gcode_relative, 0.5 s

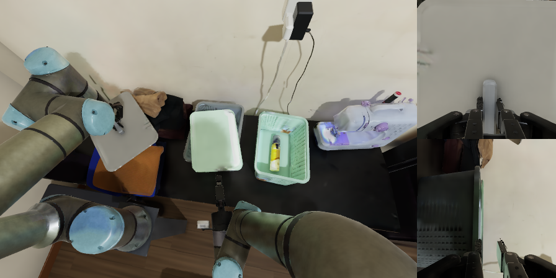R 215 53 145, 97 24 0, 0 0 100, 22. L 340 460 249, 0 -1 -100, -74 67 -1, 18. Camera 70 10 835, 40 14 -91, 16 -98 -8

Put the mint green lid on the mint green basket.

T1 G91 G1 X22.8 Y5.5 Z-3.7 A0.0 B0.0 C0.0 S22.0
T2 G91 G1 X0.0 Y0.0 Z0.0 A0.0 B0.0 C0.0 S0.2
